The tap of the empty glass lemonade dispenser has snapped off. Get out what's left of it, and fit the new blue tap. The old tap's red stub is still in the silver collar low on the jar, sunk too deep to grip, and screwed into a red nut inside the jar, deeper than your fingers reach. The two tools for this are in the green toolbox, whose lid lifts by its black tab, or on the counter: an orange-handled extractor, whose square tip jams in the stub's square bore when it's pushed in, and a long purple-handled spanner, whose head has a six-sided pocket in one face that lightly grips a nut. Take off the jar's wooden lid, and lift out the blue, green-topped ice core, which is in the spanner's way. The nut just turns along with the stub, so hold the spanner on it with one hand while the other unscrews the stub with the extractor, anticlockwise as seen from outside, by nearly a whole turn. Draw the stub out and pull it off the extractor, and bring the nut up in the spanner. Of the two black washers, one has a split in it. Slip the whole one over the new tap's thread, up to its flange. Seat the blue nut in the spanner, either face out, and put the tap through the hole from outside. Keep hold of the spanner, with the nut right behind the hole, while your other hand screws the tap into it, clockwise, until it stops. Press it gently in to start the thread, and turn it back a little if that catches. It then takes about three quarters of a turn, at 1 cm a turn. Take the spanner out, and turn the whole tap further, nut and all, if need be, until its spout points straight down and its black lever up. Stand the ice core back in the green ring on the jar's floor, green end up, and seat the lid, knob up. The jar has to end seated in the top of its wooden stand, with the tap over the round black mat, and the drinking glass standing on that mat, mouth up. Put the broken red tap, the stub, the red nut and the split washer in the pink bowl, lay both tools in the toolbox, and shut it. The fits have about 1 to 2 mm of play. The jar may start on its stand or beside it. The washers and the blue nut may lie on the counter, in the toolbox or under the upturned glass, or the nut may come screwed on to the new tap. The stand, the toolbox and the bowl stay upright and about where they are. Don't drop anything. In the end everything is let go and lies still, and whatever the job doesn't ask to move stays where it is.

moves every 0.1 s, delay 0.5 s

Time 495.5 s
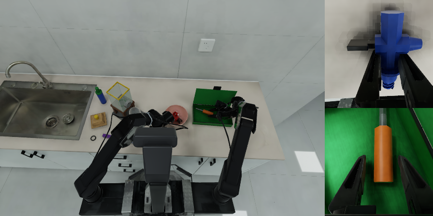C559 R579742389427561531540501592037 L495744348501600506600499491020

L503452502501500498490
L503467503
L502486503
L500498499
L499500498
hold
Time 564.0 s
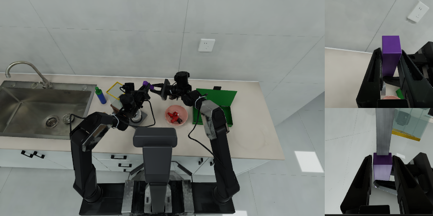C559 R485680393409526532476529407022 L482670393541499591580451464018

hold
hold
hold
L501501500499500500520
L500501500499500500520
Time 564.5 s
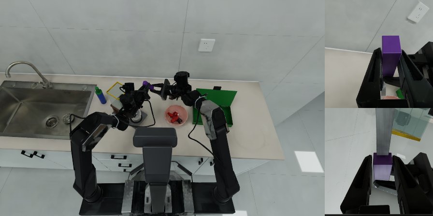C559 R485680393409526532476529407022 L482670393541499591580451464018

L500500500500500500516
R503499503
R504499503
R503499502
R503499502
R502498501 L497500494
L495499488
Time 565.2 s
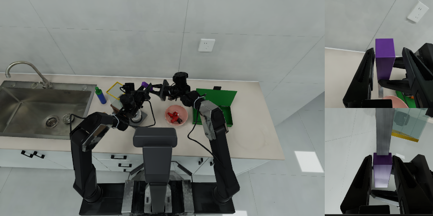C559 R483681392409526531476528407022 L482670392541499591580451464036

R509505503500501497490 L490499478
R517512506499502494490 L488497470
R526520507498504490490 L488498473500499501514
R530523506497504488490 L491499479500499501514
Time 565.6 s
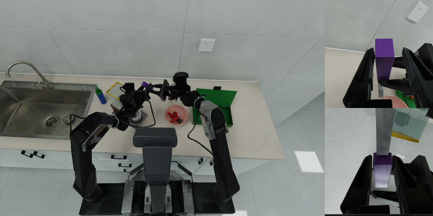C559 R484681393409527531476528407022 L482671392541499591580451464036

R529522504497503489490 L493500484500499501508
R530521503497503489490 L489500478500498502500
R531522501496503488490 L485499472500497503500
R533522500496503488490 L484498467500497503500
